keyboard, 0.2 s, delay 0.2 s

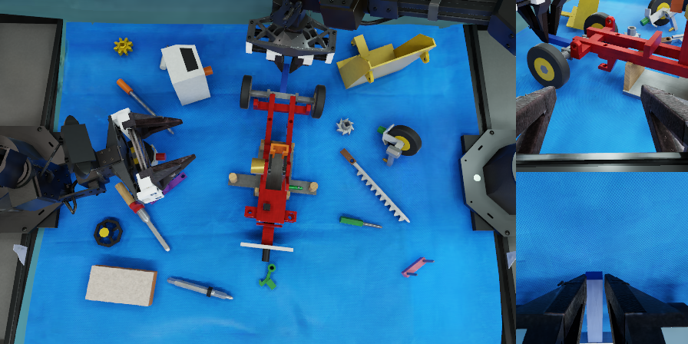R 62 617 358, -1 100 1, 99 1 -13, 12. L -121 556 185, 93 1 38, 38 -3 -93, 62. Camera 657, 1 97 23, 100 -1 0

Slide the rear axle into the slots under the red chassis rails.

R> a1 s5 x12
